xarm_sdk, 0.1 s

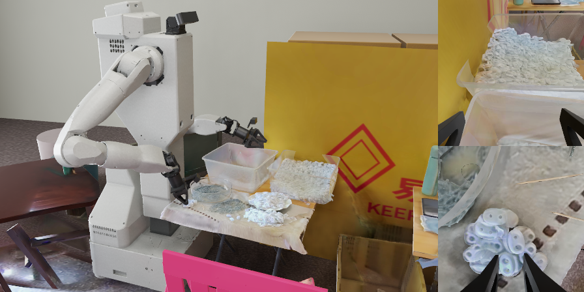R 196 -176 19, 33 14 -93, 39 -92 0, 23. L 441 247 181, 93 1 -37, 0 -100 -1, 89. Camera 893 -1730 902, -31 89 -34, 94 33 0
right.set_servo_cartesian([195.5, -176.0, 18.6, -179.7, -21.0, 22.9])
right.set_gripper_position(218)
left.set_servo_cartesian([441.3, 246.9, 180.8, -178.2, -68.4, -1.6])
left.set_gripper_position(842)

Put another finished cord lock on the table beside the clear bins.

right.set_servo_cartesian([193.4, -172.7, 18.5, -179.8, -21.0, 22.9])
right.set_gripper_position(137)
